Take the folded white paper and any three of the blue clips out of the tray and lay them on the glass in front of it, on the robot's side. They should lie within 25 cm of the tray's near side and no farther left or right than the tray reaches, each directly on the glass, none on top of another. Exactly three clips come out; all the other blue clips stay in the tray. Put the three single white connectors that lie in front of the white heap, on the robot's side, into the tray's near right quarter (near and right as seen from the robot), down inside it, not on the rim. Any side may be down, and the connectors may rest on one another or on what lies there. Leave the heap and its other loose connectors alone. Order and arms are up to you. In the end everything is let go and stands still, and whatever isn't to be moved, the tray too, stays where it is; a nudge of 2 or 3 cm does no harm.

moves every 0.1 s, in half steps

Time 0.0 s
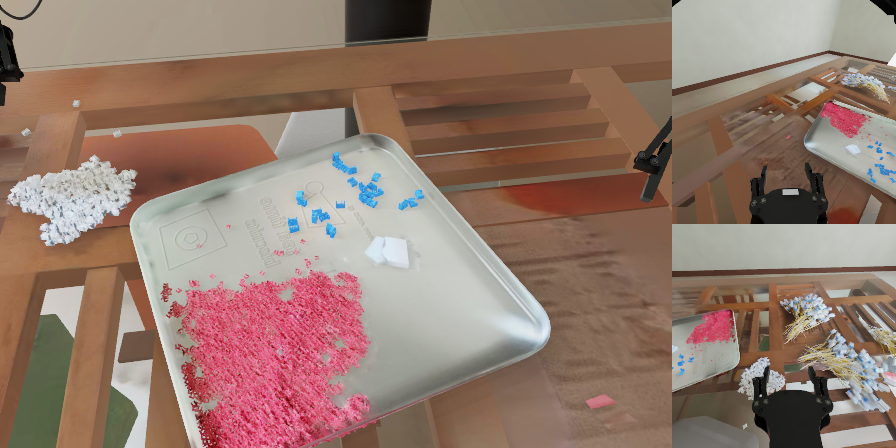C548 R412579359502556417400500497070e456542481 L566584326459560431413499550071e586541452

R506500507502510494460 L495498507511496511464
R514500513503522488460 L489498511520490524464
R520498515504524484460 L488492508521490526477
R521500518505524483476e537500511 L488490508521490526495
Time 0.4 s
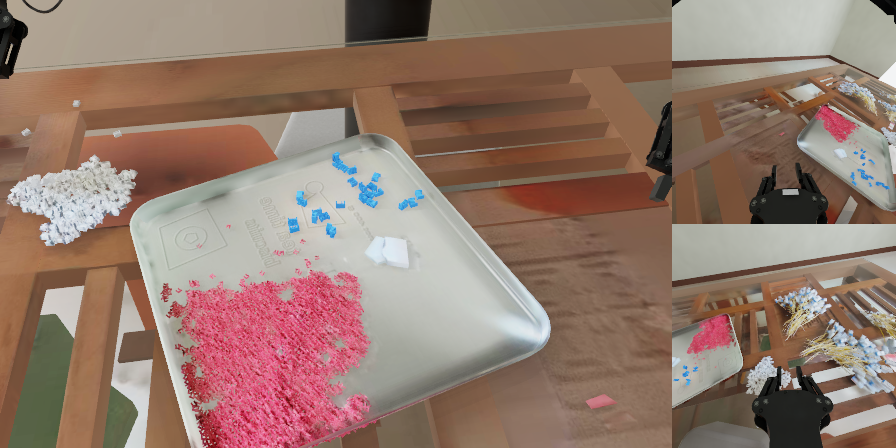C548 R414580361496559419401508512022e463543481 L564584329454563438412478543035e584541450

R516498518504524484488e531498513 L488490508521490526500
R523502518504522484500 L486492507521492526500
R523500517503522484500 L488494508522492525500
R522500516503524482500e535496504 L487494510524492525500
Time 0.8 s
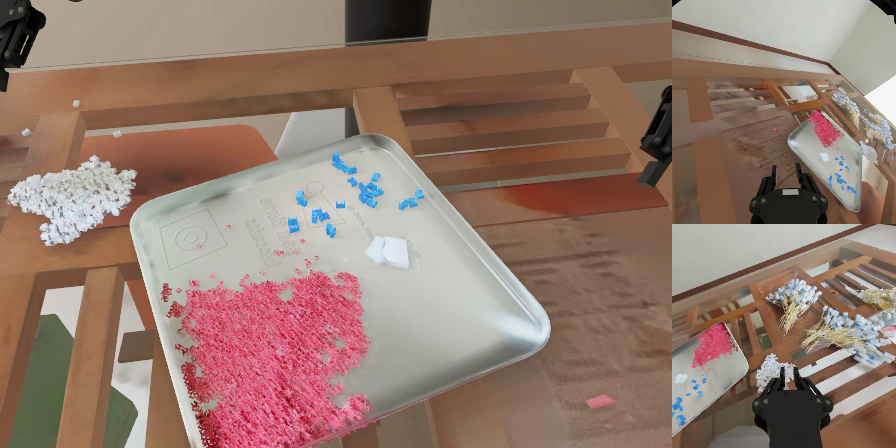C548 R418580365489563423406519529015e472542482 L562583331445564446416456532035e583542446

R521500518506524481500e528496505 L485492511526494526500e506500476
R524500519505520483500 L485494509526494526500e508498475
R525498517504520480500 L488496508526496522500
R522502520505520478500 L485496511526496522500
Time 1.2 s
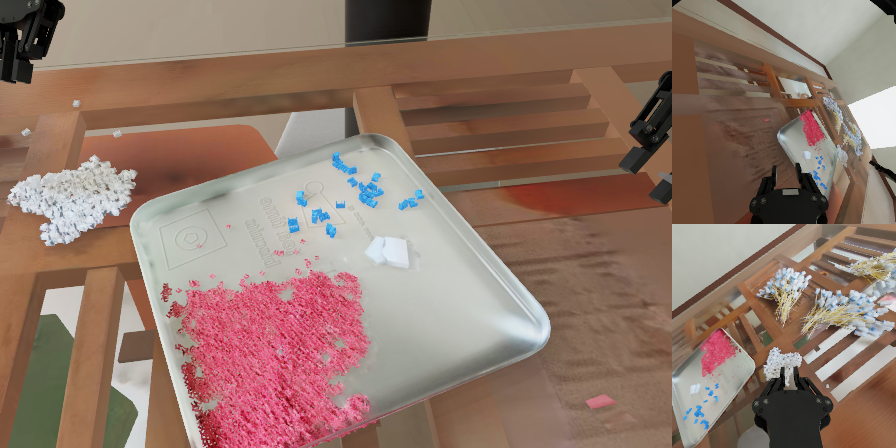C548 R422581369487568428414528542015e479541481 L558582334437563455424438520035e583542442

R521498518505518478500e506498507 L482492512527498523500
R522502520507516479500 L482508527537502520500e646446480
R524504521509514478500 L474516541547508518500e642434458
R527506523510512476500 L468518545552514516500e630426440
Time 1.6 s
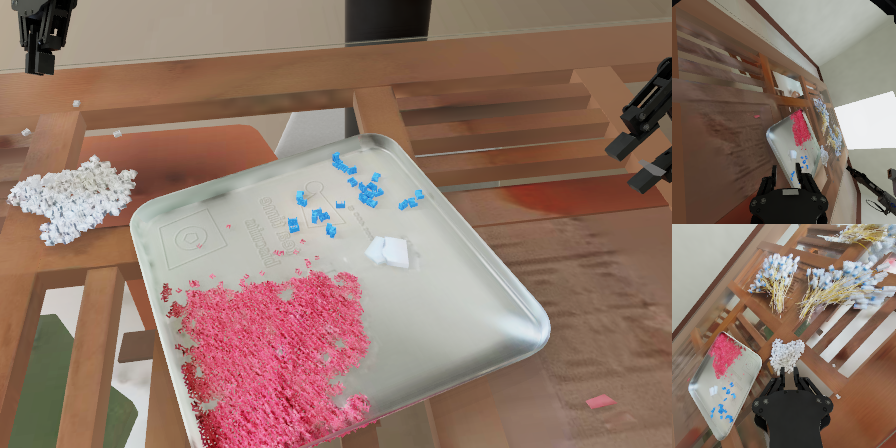C548 R427581373491574434428541556015e480541482 L553579335427558464435425510035e601535437

R526506522512506477500 L463522547553520503500e611422419
R525508524512502477500 L462522543549526493500e587420402
R518510519515496480500 L464524534536528476500e554430399
R517514520519492482500e404508526 L469522522523528466500e521448409
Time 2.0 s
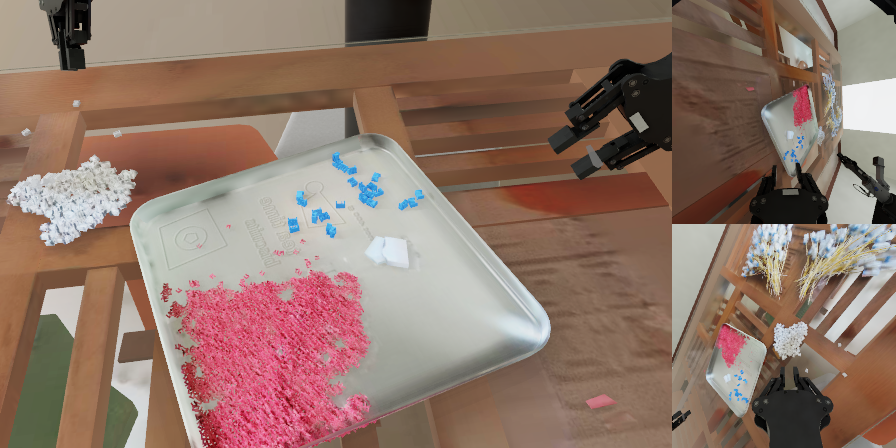C548 R433583377504580441436548560015e475542481 L544582342428569493430428500035e614524422

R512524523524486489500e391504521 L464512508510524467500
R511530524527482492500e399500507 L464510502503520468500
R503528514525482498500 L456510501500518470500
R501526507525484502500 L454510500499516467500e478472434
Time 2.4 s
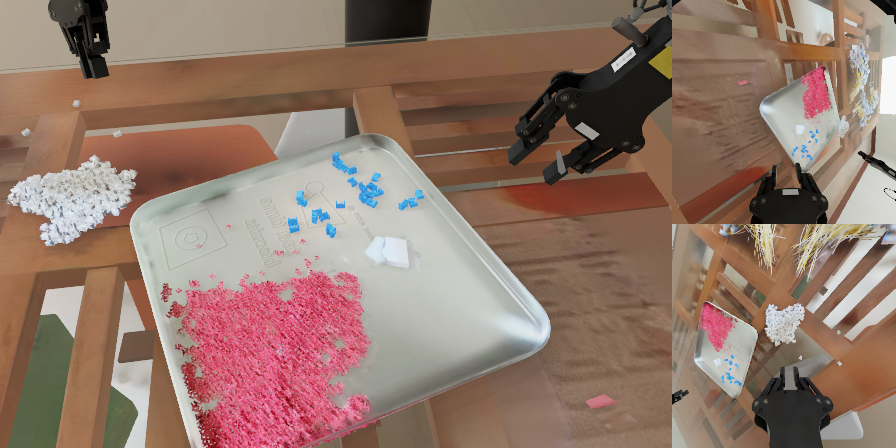C548 R436589382515590458432540561015e456542482 L537586344447585504416447507035e609520410

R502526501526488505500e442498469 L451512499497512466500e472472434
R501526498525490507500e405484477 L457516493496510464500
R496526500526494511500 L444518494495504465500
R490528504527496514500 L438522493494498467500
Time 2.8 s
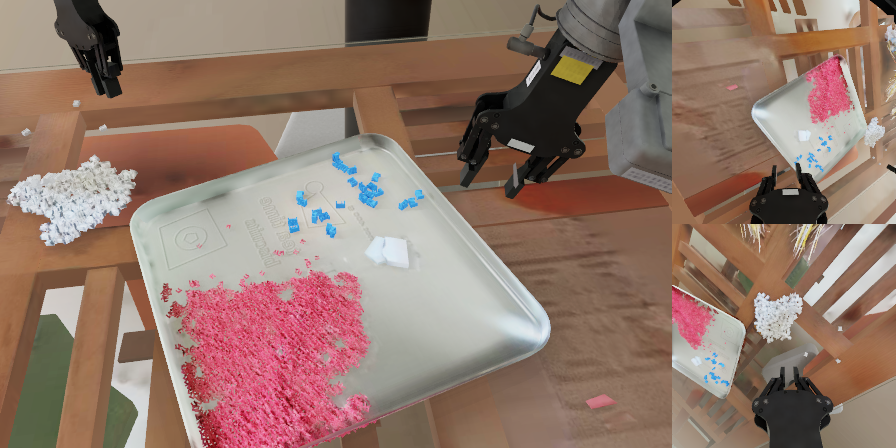C548 R438595382514596476428526565015e438538476 L529590342472596503405472511035e600518399

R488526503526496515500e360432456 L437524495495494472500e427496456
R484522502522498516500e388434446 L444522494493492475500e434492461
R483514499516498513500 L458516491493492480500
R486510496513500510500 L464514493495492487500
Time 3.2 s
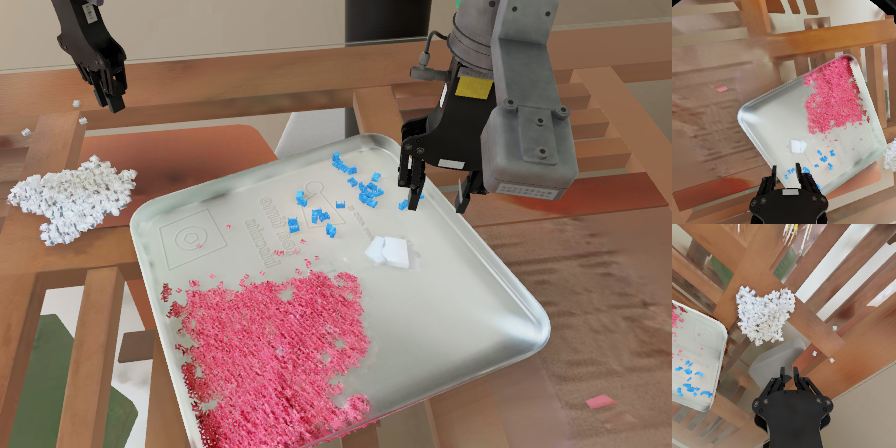C548 R436599384506599491427511567015e418527468 L518595341488599498401488505035e587518392

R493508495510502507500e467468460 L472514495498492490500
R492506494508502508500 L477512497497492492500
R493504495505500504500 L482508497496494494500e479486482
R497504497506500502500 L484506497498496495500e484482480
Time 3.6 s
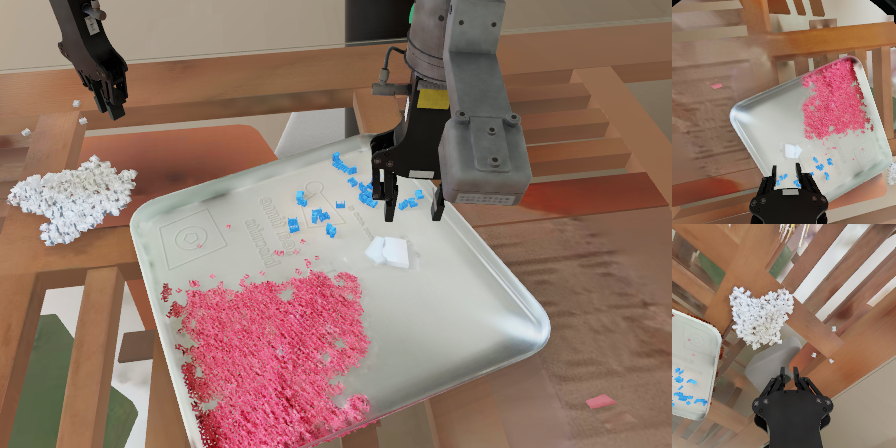C548 R436601383503600496427505568015e415524462 L514598341492600496400492500035e581518391

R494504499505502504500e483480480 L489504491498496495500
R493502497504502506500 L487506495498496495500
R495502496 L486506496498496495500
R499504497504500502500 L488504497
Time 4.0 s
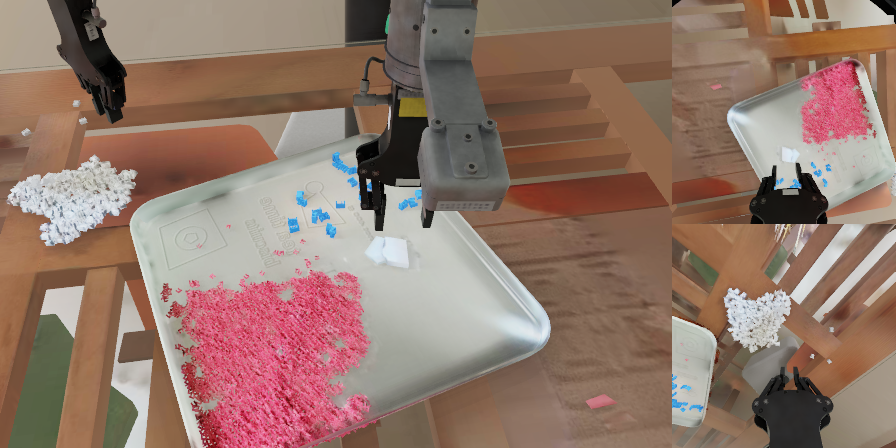C548 R435602383501600499428501569015e413521459 L512599340496600495400496497035e577517389

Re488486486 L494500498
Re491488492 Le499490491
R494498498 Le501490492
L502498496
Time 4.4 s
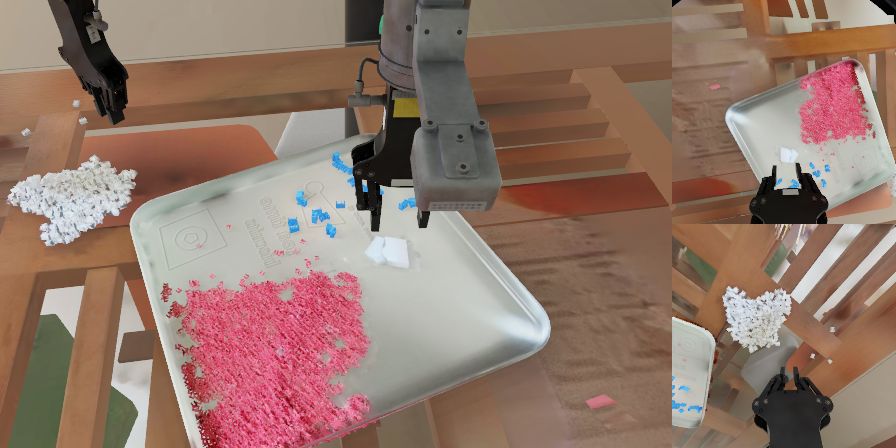C548 R435602383500600500428500569015e412519457 L511599340496600494400496497035e576516388

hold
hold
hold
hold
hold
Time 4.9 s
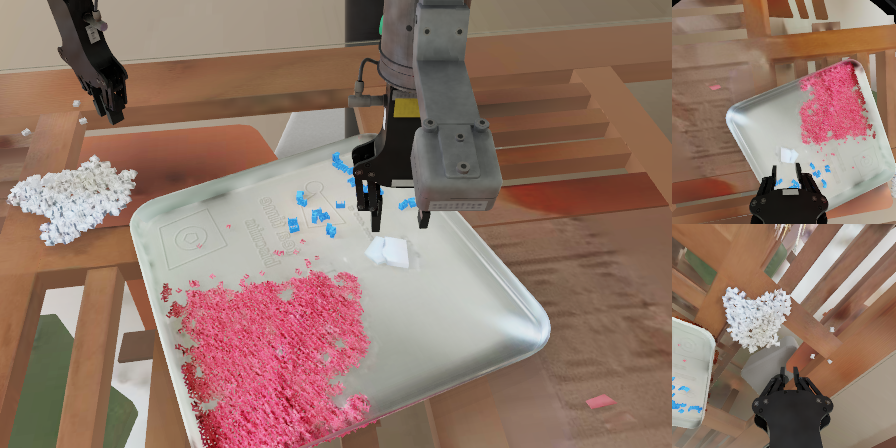C548 R435602383500600500428500569015e411519458 L511599340497600494400496497035e576516388

hold
hold
R482498507500504500500
R467496516500508500500
R472496514500506500500
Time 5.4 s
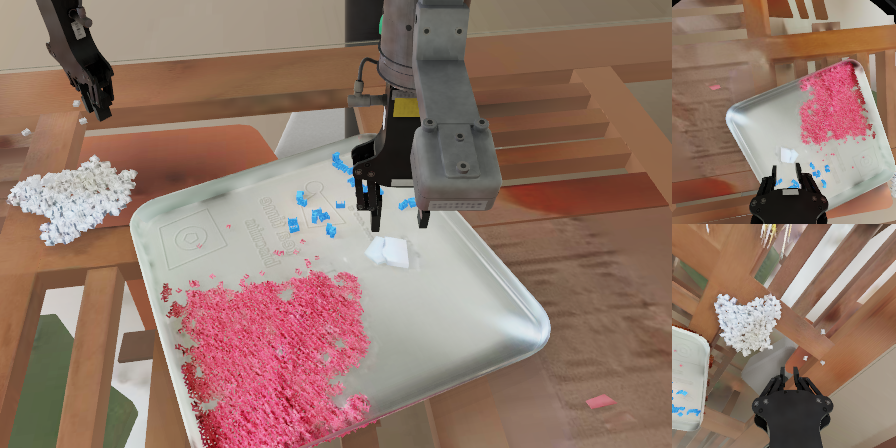C548 R431602385500600500430500572015e410517459 L511599340497600494400496497035e576516388

R481500514500504500500e480476507
R482502512500504500500e478474506
R474500511499504502500
R483500508
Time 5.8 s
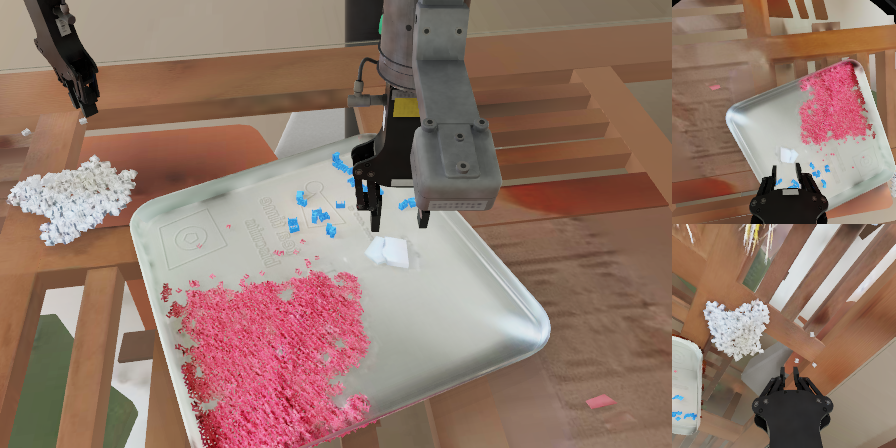C548 R427602386500600500432500574015e406514461 L511599340497600494400496497035e576516388

R487502510500502500500
R490500509501504498500
R490500509
R485502509500504500500e490484502
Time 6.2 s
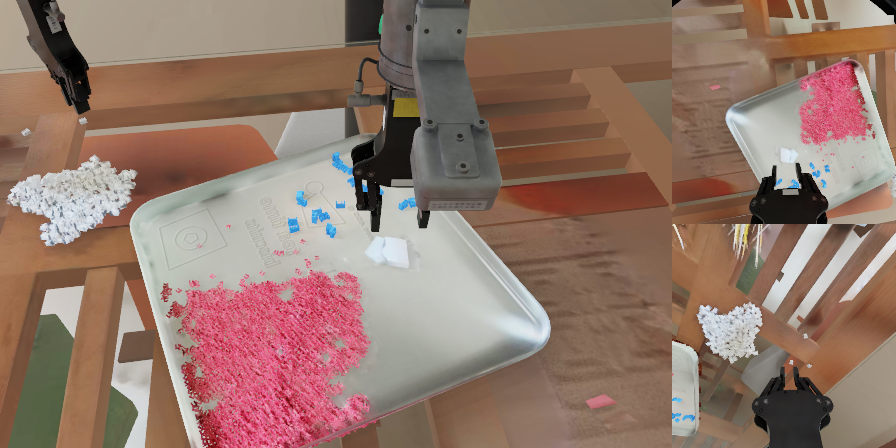C548 R425602388501600499434501575015e405512462 L511599340497600494400496497035e576516388

R490502509e489486500
R492500503
hold
hold
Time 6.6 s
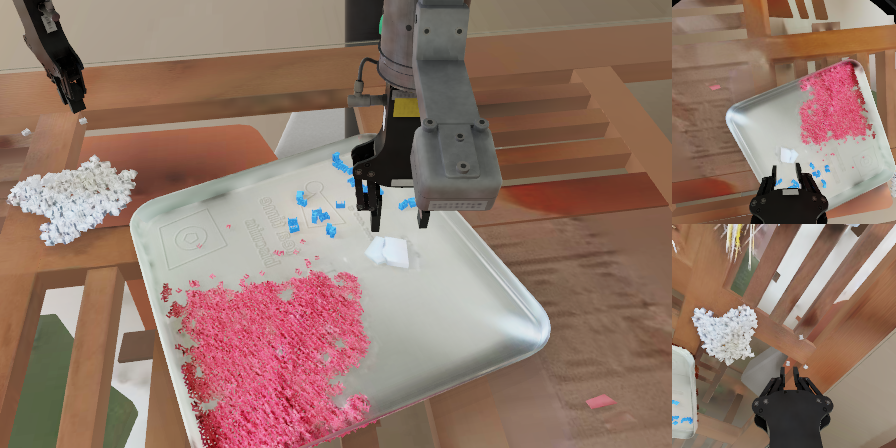C548 R423602389500600500435501576015e404511462 L511599340497600494400496497035e576516388

hold
R502506501 L500504496
R502510501 L499510491
R502512501502502501500 L499510491
R503514503 L499508491
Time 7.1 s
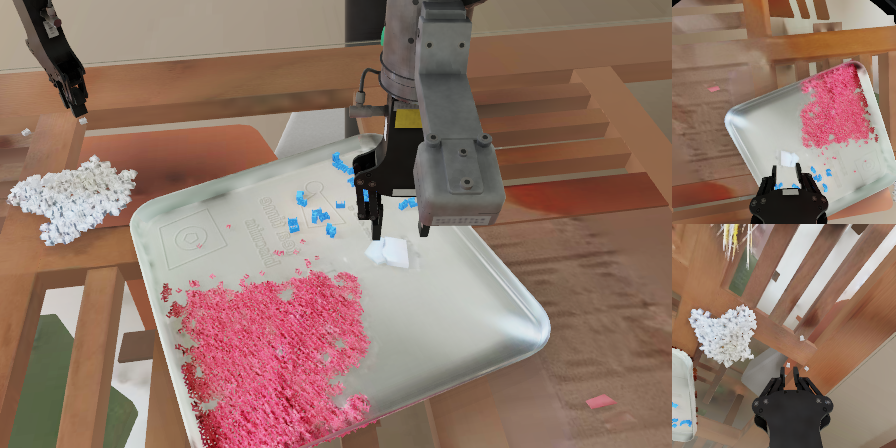C548 R423604389500600500435500576015e404511462 L511601338496600494400496496035e575516388

R501514503 L498508488
R502512501500502500500 L498508490
R503512503 L498508490
R503512503 L498510490
